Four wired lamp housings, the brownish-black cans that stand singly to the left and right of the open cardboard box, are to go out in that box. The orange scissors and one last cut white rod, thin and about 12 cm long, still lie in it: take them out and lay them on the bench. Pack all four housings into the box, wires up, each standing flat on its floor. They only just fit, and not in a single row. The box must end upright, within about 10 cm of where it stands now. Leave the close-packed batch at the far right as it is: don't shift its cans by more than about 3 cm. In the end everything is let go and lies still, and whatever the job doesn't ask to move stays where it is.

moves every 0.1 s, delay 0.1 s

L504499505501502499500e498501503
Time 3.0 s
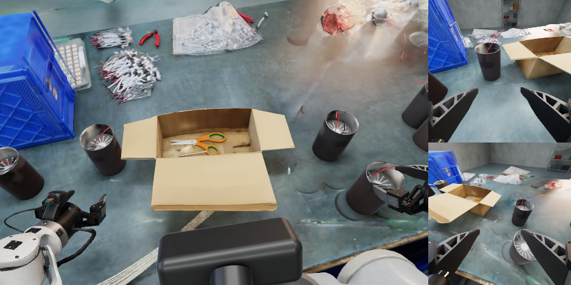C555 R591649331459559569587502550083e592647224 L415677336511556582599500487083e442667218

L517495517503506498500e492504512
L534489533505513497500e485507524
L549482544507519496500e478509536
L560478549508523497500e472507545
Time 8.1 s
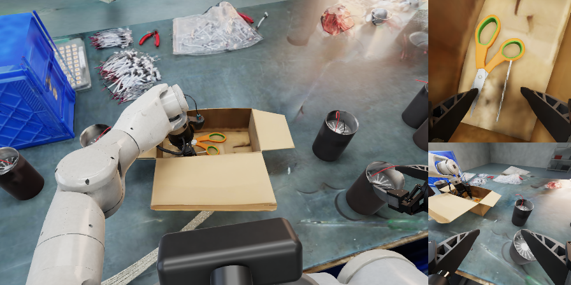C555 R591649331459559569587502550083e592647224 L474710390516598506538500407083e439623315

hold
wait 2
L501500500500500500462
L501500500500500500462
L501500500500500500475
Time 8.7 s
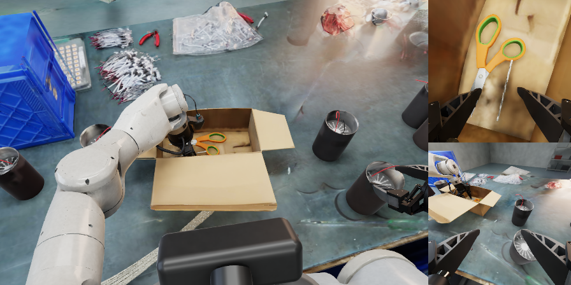C555 R591649331459559569587502550083e592647224 L474710390516598506538500407051e439623315

L500500500500500500493
hold
hold
hold
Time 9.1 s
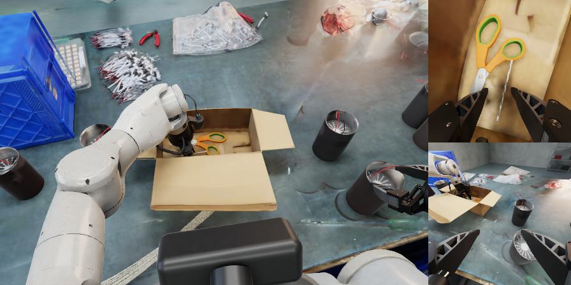C555 R591649331459559569587502550083e592647224 L474710391516598506538500407045e439623315

L501502498
L502504497
L501505497500501501500
L500505498
L500505499
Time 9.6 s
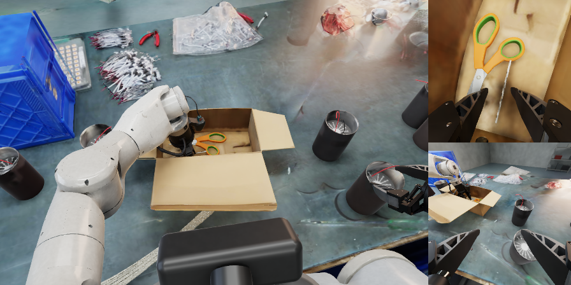C555 R591649331459559569587502550083e592647224 L474711390516599507537500407045e439623314

L501505499
L500505499
L499506499
L500505500
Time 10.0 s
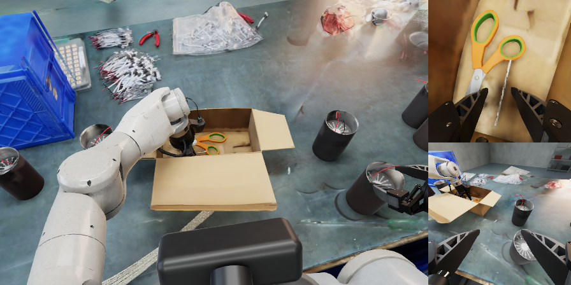C555 R591649331459559569587502550083e592647224 L474712390516599507537500407045e440624314

L500500500
hold
hold
hold
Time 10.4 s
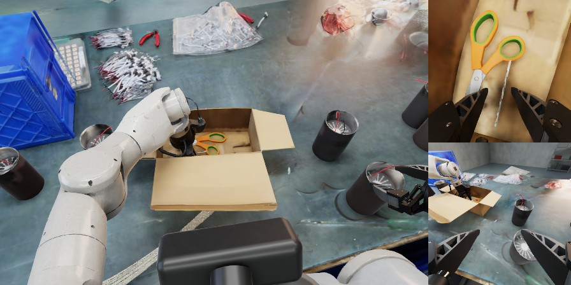C555 R591649331459559569587502550083e592647224 L475712390516599507537500407045e440624314

L499501500500499500460
L499501500500499500460
L500500500499500500470
L500500500500500500489
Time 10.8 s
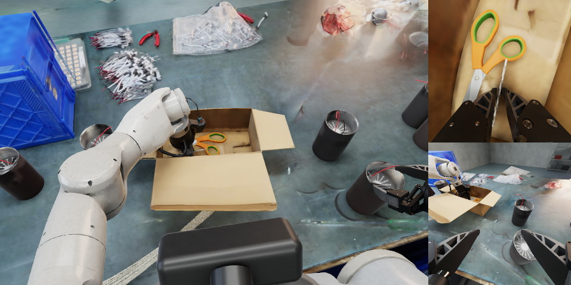C555 R591649331459559569587502550083e592647224 L474713390516599506537500407003e440624314

hold
hold
hold
L500492499
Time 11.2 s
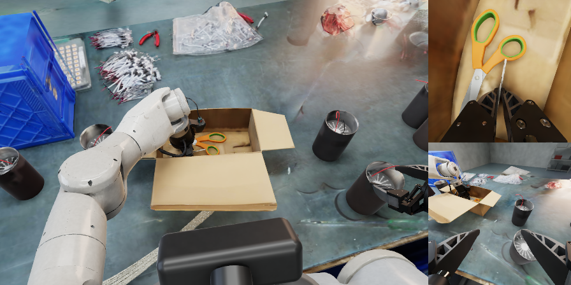C555 R591649331459559569587502550083e592647224 L474712390515599507537501407003e439623314

L500483499
L501467501
L503457501
L502450501
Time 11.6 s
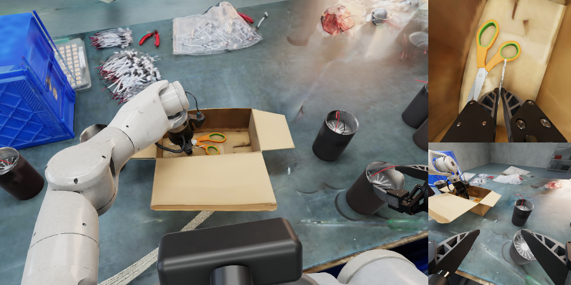C555 R591649331459559569587502550083e592647224 L474701390515599507538500407003e435618315

L502449500
L502448501
L502448501
L501450500
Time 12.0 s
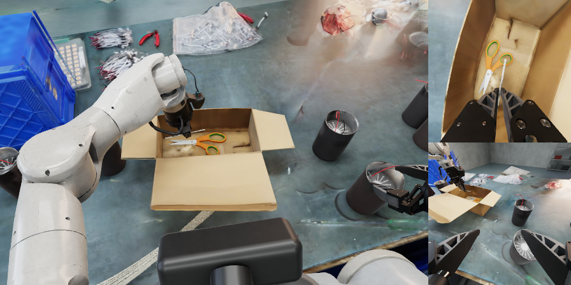C555 R591649331459559569587502550083e592647224 L474680390516599506538500407003e430607315

L500453500
L500464500
L499474501e502478499
L499488500e502485500
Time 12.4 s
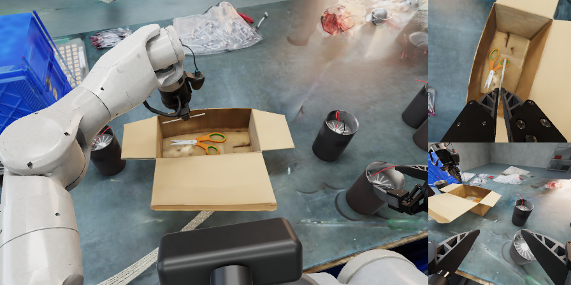C555 R591649331459559569587502550083e592647224 L475665389516598506538499407003e429599315

L499495502
hold
hold
hold
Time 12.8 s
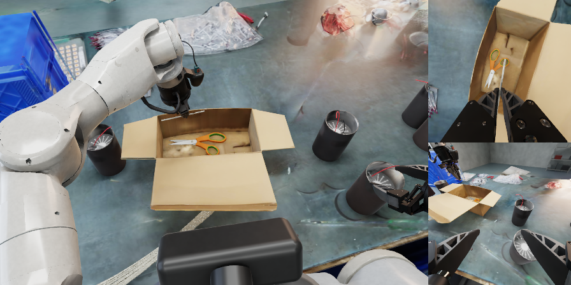C555 R591649331459559569587502550083e592647224 L474664390516599507537500407003e429596315

hold
L500500500e500500500
L497499502501500499498e498499499
L494499505502498498498e494498498
L489498508503496498498e491497497
L487497509504496498498e489496496
L484496510506495498498e485495494
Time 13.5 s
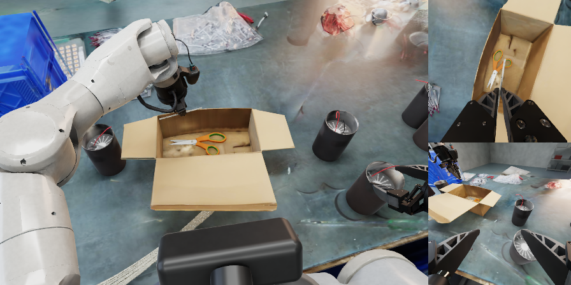C555 R591649331459559569587502550083e592647224 L471663393519598512541503409003e426595314

L481496511506494497498e483494492
L478496511506492497498e482493491
L474495512507490497498e480493490
L471495511507489496498e478493488
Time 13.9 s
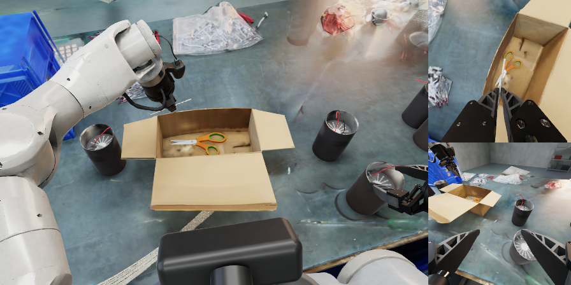C555 R591649331459559569587502550083e592647224 L463661398521595524552509415003e419592310

L468495509507488496498e478493486
L464495508506486496498e477494485
L462496505506485496498e477494484
L458498503505483496498e477494481
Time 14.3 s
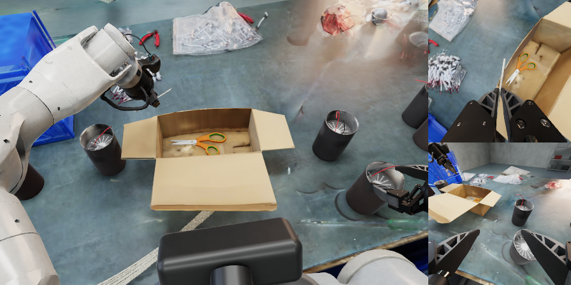C555 R591649331459559569587502550083e592647224 L448659402521590537569513429003e410590304

L455500498504481496498e477495480
L452502494503480496498e477495479
L450505489502480497498e478496477
L450507484501479497498e479498477
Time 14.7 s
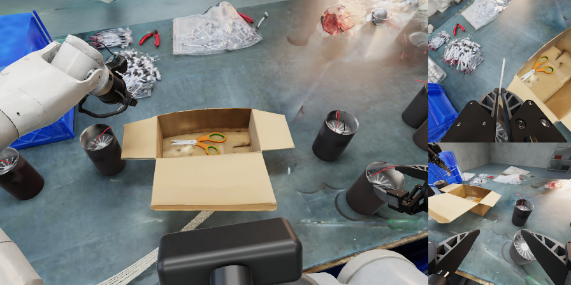C555 R591649331459559569587502550083e592647224 L428660400514587547588511453003e400588295

L451510479499478497498e480499476
L452513473497478497498e481500476
L455516468496478497498e483500476
L458518463495479497498e484501475
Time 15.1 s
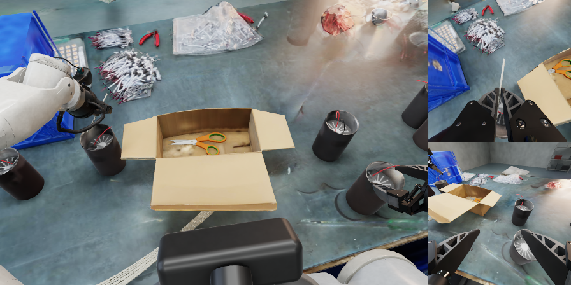C555 R591649331459559569587502550083e592647224 L407665390502588547599506485003e393588286

L463519460493480497498e485502476
L468520458492481497498e487504477
L474520456491483497498e488504478
L479520455491485497498e490504479
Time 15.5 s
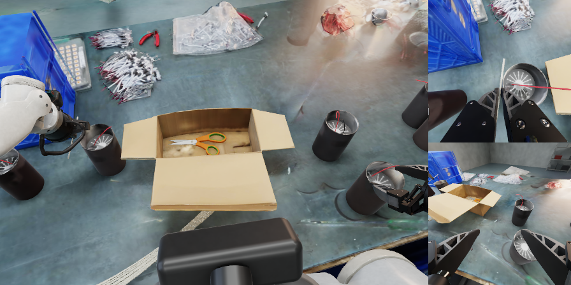C555 R591649331459559569587502550083e592647224 L393673372494593536599501513003e387589276

L484518457491486497498e491504480
L488516459492488497498e492504482
L493514464492490497498e494504485
L495512469493492498498e495504488
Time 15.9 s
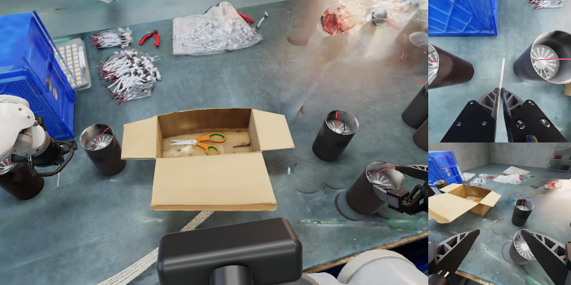C555 R591649331459559569587502550083e592647224 L388680355493597522595500531003e384590269

L497509475494494498498e496503490
L499507481496495498498e497503492
L500504489498497499498e498502495
L500501495e499501498
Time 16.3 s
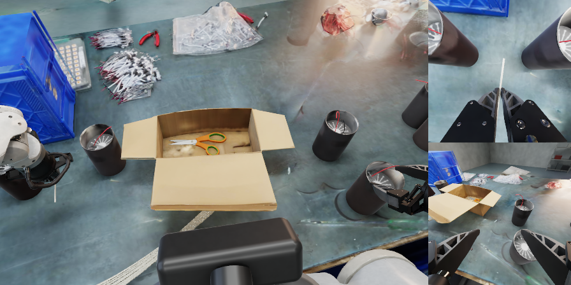C555 R591649331459559569587502550083e592647224 L387683347493599516593500538003e383591266

L500500499
hold
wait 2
L500510499
L500519499
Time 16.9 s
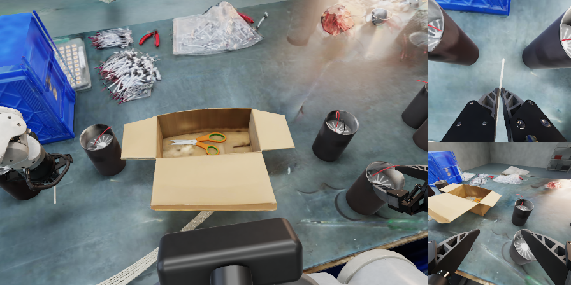C555 R591649331459559569587502550083e592647224 L387684347494598516592500538003e383592266

L500529499
L500534500
L500532498
L499531498
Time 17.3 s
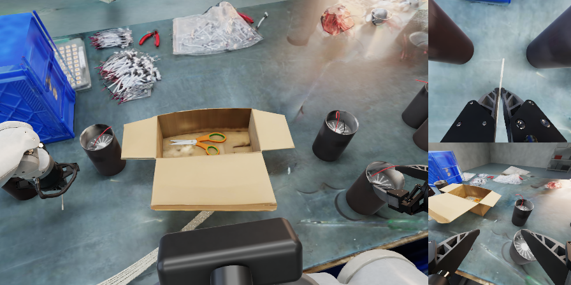C555 R591649331459559569587502550083e592647224 L387696347494598516592500538003e384595270

L499534499
L499531498
L499525499
L499522500
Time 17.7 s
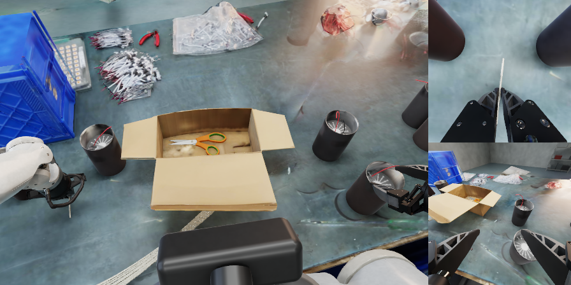C555 R591649331459559569587502550083e592647224 L388708347494598516592500538003e385598275

L499516499
L499509499
L500503501500501500516
L500501501500501500516
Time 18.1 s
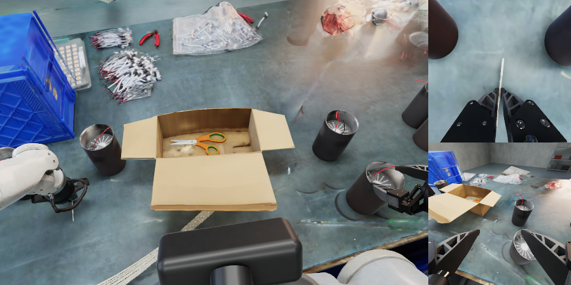C555 R591649331459559569587502550083e592647224 L387713347494599516593500538006e386599277

L500500500500500501512
hold
hold
hold
